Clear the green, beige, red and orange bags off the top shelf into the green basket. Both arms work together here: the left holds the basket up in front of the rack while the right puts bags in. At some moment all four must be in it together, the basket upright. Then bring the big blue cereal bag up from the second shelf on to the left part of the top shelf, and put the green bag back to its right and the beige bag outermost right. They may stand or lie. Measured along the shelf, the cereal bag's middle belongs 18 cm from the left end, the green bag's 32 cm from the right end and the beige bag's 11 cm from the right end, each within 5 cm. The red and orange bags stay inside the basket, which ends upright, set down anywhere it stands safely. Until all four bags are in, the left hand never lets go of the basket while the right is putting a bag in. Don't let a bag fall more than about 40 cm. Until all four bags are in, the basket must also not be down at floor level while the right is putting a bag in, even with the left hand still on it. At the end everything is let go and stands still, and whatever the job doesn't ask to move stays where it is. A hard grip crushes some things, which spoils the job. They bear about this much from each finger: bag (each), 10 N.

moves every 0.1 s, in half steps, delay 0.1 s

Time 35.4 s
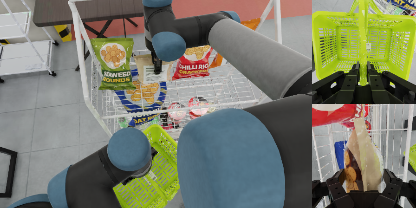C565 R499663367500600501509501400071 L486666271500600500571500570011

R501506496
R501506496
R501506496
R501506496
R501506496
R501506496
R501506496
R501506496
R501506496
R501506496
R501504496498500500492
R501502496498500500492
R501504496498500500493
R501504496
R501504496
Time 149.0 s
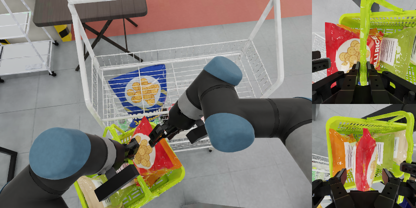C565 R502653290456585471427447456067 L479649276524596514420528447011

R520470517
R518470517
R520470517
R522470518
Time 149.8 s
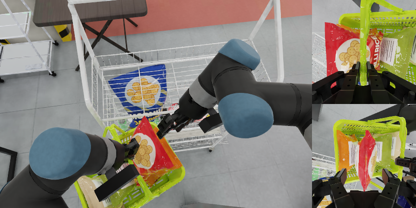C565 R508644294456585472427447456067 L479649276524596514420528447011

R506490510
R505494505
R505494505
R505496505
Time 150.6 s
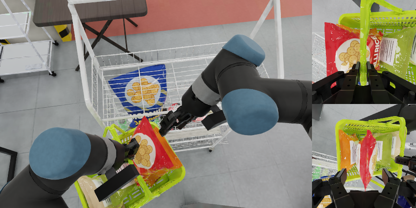C565 R509643295456585472427448456067 L479649276524596514420528447011

hold
R503504505502500500500
R513518514504498501500
R526538527508496502500
R542562537512494501500
R557582545516492502500
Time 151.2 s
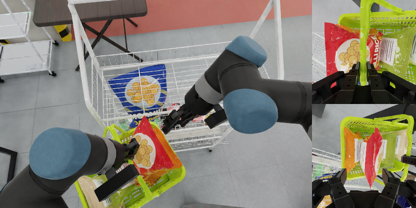C565 R512647299456586475428449453067 L479649276524596514420528447011

R570598548518488500500
R581608547521486499500
R591616539523484498500
R598620528523484498500
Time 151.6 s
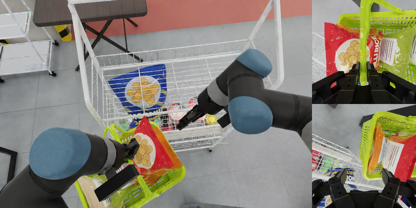C565 R525664308458589483432457441067 L479649276524596514420528447011

R601622517524482496500
R600618504522482493500
R597612491520482493500
R592602479518482492500
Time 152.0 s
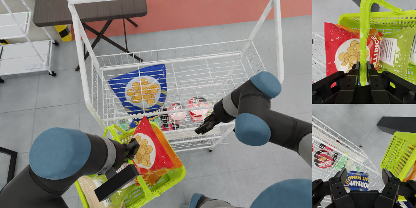C565 R544685312462592493438469428067 L479649276524596514420528447011

R584594469519482490500
R573582462517482490500
R561570460515484489500
R551556459511484490500
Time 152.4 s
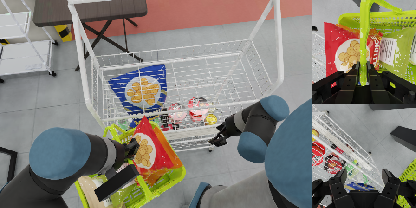C565 R561703306469595502446484417067 L479649276524596514420528447011

R541546461508486492500
R531534466506488493500
R519524472505492495500
R509514482
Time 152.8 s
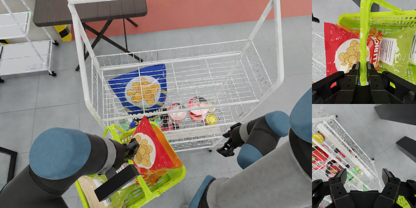C565 R568709301474596504452491413067 L479649276524596514420528447011

R501508488
R498504493
R495502495
R495502495
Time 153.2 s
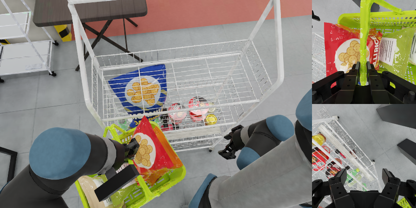C565 R569710300475597505453492412067 L479649276524596514420528447011

R495502495
R495502495
R497500497
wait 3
L502510500502502499490
L504520501
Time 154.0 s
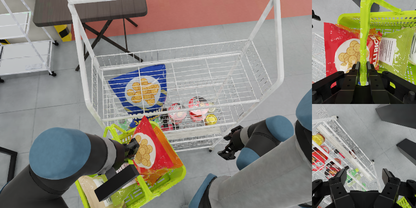C565 R569710299474597505453492412067 L479649276524596514420528447011

L506530501503504497490
L506532501500506498490
L504534501500508498490
L504534501500506498490
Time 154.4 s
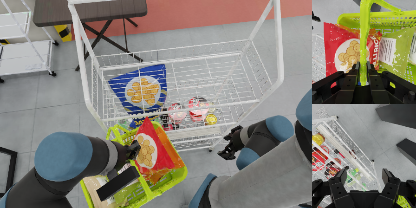C565 R568710299474597505453492412067 L480654277526595515419530450011

L502532500
L504532501500504498490
L504532501500506498490
L504536501501508496490
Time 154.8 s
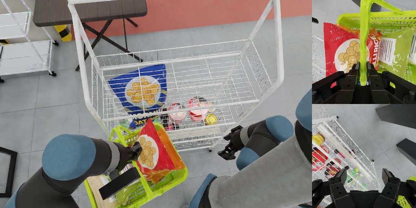C565 R568710299474597505453492412067 L481659277528595514418531452011

L502536500501506496490
L502536500500506498490
L504534499500506498490
L502528499
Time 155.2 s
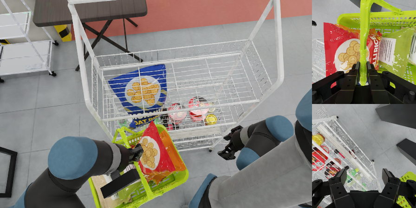C565 R568710299474597505453492412067 L482665278530594514417533456011

L502528499500504498490
L502530500500504498490
L504536501500506498490
L502536500500506498490
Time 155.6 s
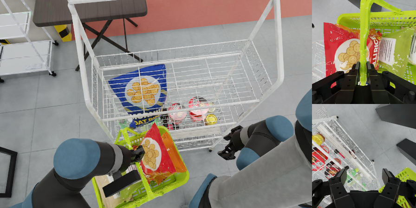C565 R568710299474597505453492412067 L482670278532594514416534459011

L502536499500506498490
L502534499501506496490
L502528499
L502528500500504498490
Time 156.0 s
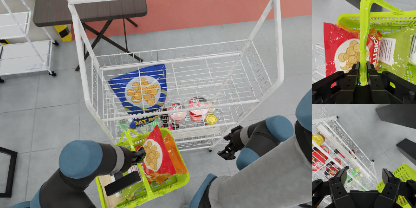C565 R568710299474597505453492412067 L483676279534593513415536462011

L502530500500504498490
L502534500500506498490
L502534499500506498490
L502534499500506498490
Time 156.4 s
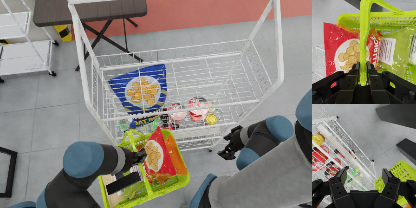C565 R568710299474597505453492412067 L484681279535593513414538465011

L502534499500506498490
L502528499
L502528499500504498490
L502530499500504498490
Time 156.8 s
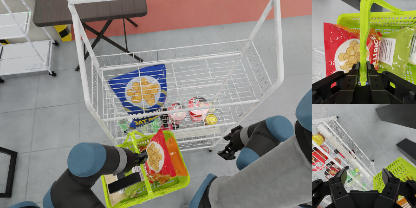C565 R568710299474597505453492412067 L485687280537592512414539468011

L502534499501506496490
L502534499500506498490
L500534498500506498490
L502534499500506498490
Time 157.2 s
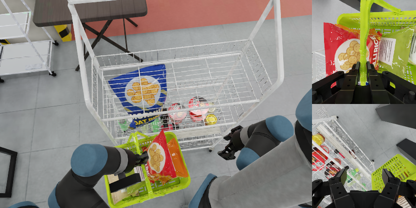C565 R568710299474597505453492412067 L486692280539591512413540471011

L502528499
L503528497
L500530498500502498490
L501534496
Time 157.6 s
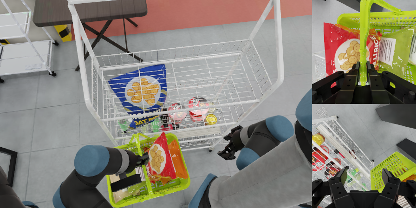C565 R568710299474597505453492412067 L487698280540591511413542473011

L501534496500504500490
L503532497
L502532499500504500490
L502532499
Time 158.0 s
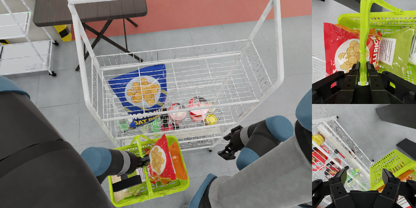C565 R568710299474597505453492412067 L487704280540591511413542475011

L502524499
L501524496499502498490
L503526497
L503532497
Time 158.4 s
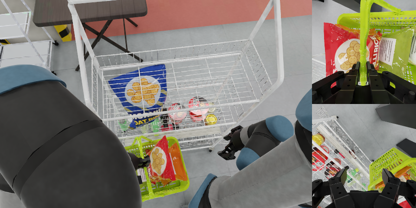C565 R568710299474597505453492412067 L488709280541591510413542476011

L503532497
L501532496
L501532496
L503532497500502500490
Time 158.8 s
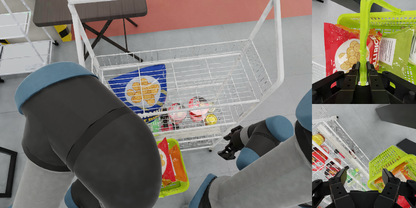C565 R568710299474597505453492412067 L488715279542590510413543476011

L503528497
L503530497
L501530496
L501532496
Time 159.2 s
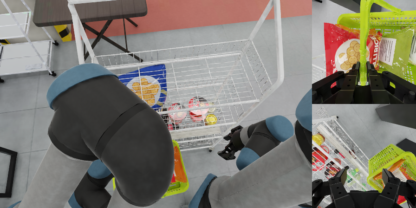C565 R568710299474597505453492412067 L489720279542590509413543476011

L501532496
L503532497500502500490
L503532497
L503532497
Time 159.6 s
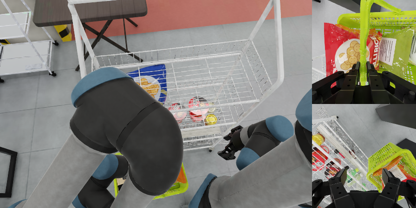C565 R568710299474597505453492412067 L489726279542590509413543477011

L501530496
L501530496
L503530497
L503532497500502500490
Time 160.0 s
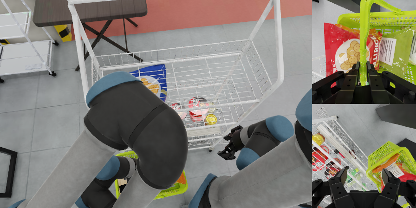C565 R568710299474597505453492412067 L489732279542590509413543477011

L503532497
L501532496
L501532494
L501532494
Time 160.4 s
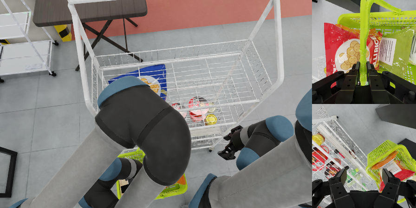C565 R568710299474597505453492412067 L490738279542590509412543478011

L501530496500502500490
L503530497
L503530497
L501532496
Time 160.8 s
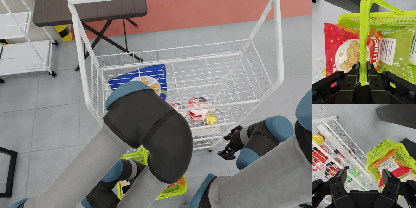C565 R568710299474597505453492412067 L490744278542590509412543479011

L501532496
L501532496
L503532497500502500490
L501532496
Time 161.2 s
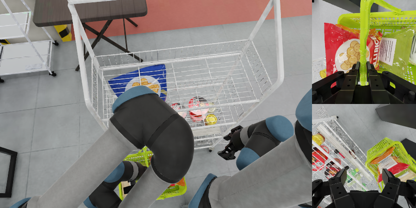C565 R568710299474597505453492412067 L491750278542590508412543479011

L501528496
L501528496
L503530497
L503532497
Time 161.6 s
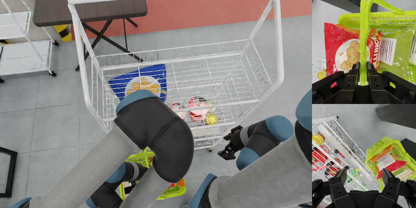C565 R568710299474597505453492412067 L491755278542590508412543479011

L501532494500502502490
L501532496
L501532496
L501532496
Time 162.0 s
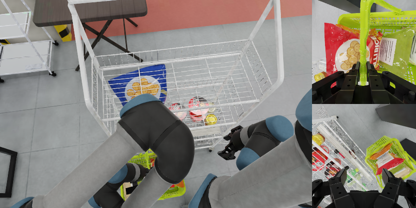C565 R568710299474597505453492412067 L492761277542591508412542480011

L501530494
L501530496
L499530498
L499532498500502500490
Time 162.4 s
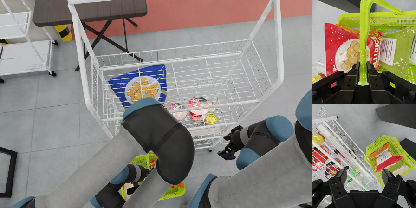C565 R568710299474597505453492412067 L492767277542591508412542480011

L499532496
L499532496
L497532497
L499532498
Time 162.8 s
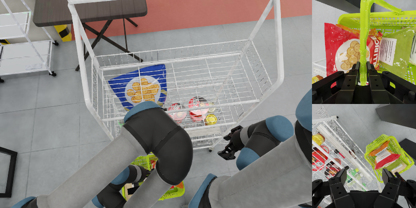C565 R568710299474597505453492412067 L492773277542591508411542481011

L499528498
L497530497
L495530497
L495534497
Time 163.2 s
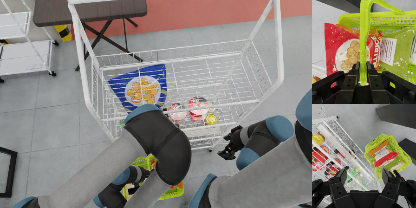C565 R568710299474597505453492412067 L492778277542590508412543481011

L495532497
L497534497
L495532497
L495534497
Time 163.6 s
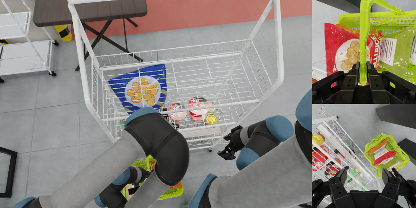C565 R568710299474597505453492412067 L492784277542590508412543481011

L495530497
L495530497
L494530499
L494532499
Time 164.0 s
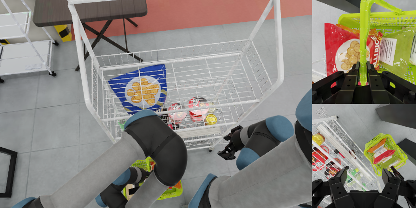C565 R568710299474597505453492412067 L491790277542590508412543481011

L494532499
L493532496
L493534496
L493534496
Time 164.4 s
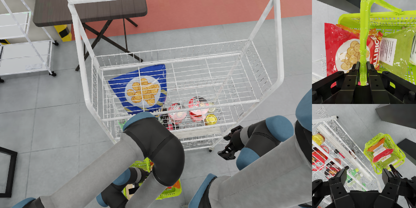C565 R568710299474597505453492412067 L491796278542590508412543481011

L494530499
L494530499
L494530499
L493534496
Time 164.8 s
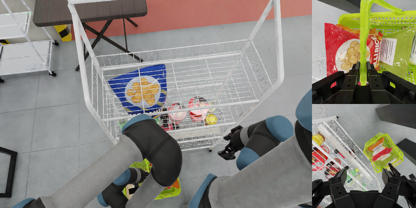C565 R568710299474597505453492412067 L490801278542590508412543481011

L493532496
L493534496
L495532497
L495534497
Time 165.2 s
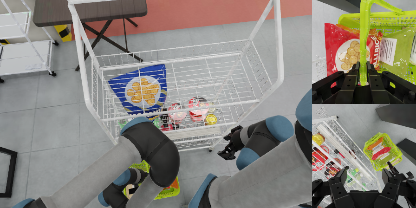C565 R568710299474597505453492412067 L490807278542591508412543481011

L495530497
L492530498
L492530498
L493532496
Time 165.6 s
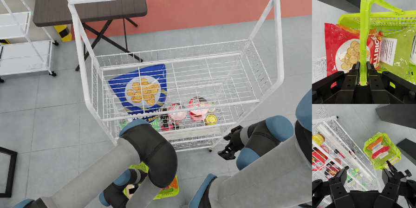C565 R568710299474597505453492412067 L489813278542591508412543481011

L495534497
L495534497
L494534499
L493528496
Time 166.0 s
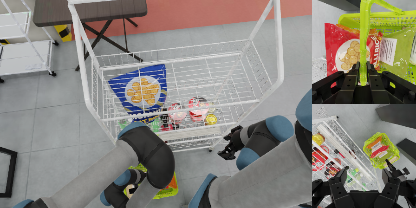C565 R568710299474597505453492412067 L488819278542591508412543481011

L495528497
L495526495
L495528497
L495524497
